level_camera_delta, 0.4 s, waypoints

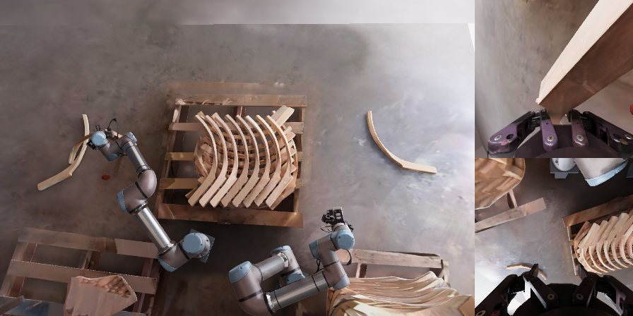R 465 1734 224, 14 90 42, -93 -3 37, 87. L -994 2100 854, -36 82 44, 15 52 -84, 39. Camera 2353, -2 95 31, 100 3 0

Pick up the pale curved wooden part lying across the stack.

L602491451495490492461
